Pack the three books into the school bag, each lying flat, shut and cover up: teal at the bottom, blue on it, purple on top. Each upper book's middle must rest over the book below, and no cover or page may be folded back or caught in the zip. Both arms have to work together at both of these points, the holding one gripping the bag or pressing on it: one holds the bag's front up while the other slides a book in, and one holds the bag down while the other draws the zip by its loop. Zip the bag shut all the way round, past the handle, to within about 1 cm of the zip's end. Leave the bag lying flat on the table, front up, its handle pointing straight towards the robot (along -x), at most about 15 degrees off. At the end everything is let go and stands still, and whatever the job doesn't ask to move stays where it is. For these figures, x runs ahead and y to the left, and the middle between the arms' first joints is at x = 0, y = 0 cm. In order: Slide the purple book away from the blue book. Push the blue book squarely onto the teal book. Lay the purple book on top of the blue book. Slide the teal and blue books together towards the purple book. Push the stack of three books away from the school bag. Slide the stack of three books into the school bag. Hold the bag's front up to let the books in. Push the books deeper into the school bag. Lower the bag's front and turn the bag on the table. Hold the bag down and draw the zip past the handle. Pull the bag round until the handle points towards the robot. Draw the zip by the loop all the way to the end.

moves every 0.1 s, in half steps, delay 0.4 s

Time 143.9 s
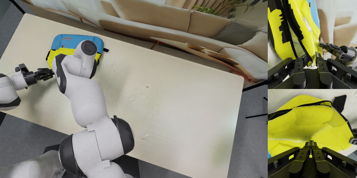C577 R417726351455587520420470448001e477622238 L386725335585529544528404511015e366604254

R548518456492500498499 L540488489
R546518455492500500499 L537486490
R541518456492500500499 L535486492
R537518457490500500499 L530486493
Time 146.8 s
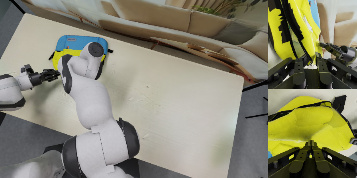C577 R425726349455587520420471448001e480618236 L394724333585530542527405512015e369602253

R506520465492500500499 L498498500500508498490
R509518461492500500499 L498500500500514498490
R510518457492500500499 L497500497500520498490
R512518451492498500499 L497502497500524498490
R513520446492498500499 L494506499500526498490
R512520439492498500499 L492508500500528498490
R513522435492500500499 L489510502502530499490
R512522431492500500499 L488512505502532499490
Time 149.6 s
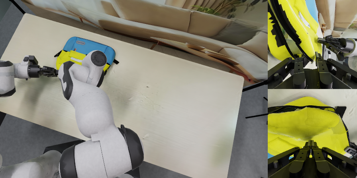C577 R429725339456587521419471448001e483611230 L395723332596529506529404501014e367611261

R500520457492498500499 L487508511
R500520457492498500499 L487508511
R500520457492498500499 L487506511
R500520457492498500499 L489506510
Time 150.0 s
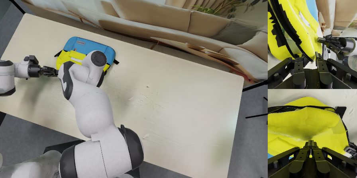C577 R429725338456587520419471448001e483611230 L395723332596528504528404501014e367612261

R500520457489500502499 L489506510
R500520457489500502499 L490504508
R500520457489500502499 L490504508
R500520457489500502499 L490504508
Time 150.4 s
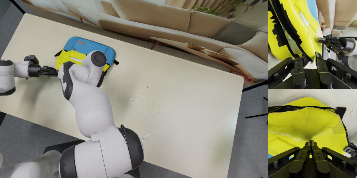C577 R428725338456587520420471448001e483611230 L395724332596528503528404501014e367612262

R500520457489500502499 L490504508
R500520457490500500499 L490504508
R500520457490498500499 L490504508
R502520457490500500499 L490504508
R501520459490500500499 L490504508
R501520459490500500499 L490504508
R501520459490500500499 L490504508
R501520459490500500499 L490504508
R501520459490500500499 L490504506
R501520459490500500499 L492504506
R501520459490500500499 L492504506
R501520459490500500499 L492504506
R500500500500500500499 L500500500500500500490
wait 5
L500500498500500500533
L500500498500500500533
L500500498500500500533
L503500495500500500524
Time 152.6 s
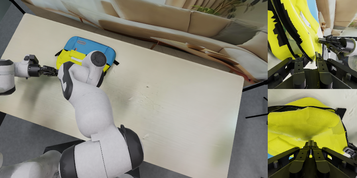C577 R428725338456587521420471448001e483611230 L395724332596528503528404500014e367613262

L508498494500502500515
L508498494500502500506
L508498494
L506498493
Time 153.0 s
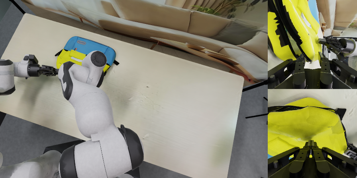C577 R428726338456587520420471448001e483611230 L394724333596528504528404501036e366613262

L506498493
L506498493
L506498493
L506498493
L504500493
L500502492
L496504493
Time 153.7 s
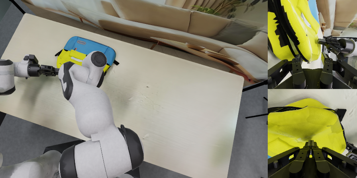C577 R429726338456587520419471448001e483611230 L394724333596528504528404501047e366613262

L484504488
L473504485
L459502482
L451498480
L447494479
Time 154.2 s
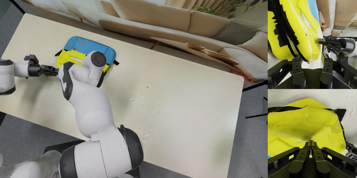C577 R428726338456587520420471448001e483611230 L394724333596528503528404501047e366613262

L447488479
R500490500 L451480482508510508500
R500478500 L452472485513520522500
R500474508 L455462489519526531500
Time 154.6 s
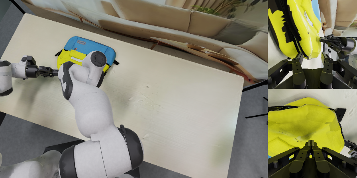C577 R428725338456587521419471448001e482611230 L390725331595529503529404502047e364613262

R499474512496500499499 L459454492524528537500
R499482522494502499499 L462454495525530541500
R498490533490502498499 L463458493525530541500
R499500541488502497499 L467468509525530541500
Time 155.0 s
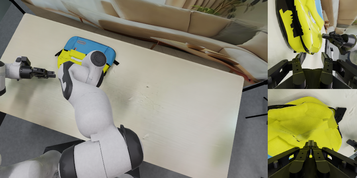C577 R428725339456587521419472448001e482611230 L382724329594534500534406499047e363612260

R497508547488502497499 L470478522525530541500
R499516539490502498499 L475492545525530541500
R500520527492502498499 L479502561523530540500
R501520515493502496499 L482508574523530540500
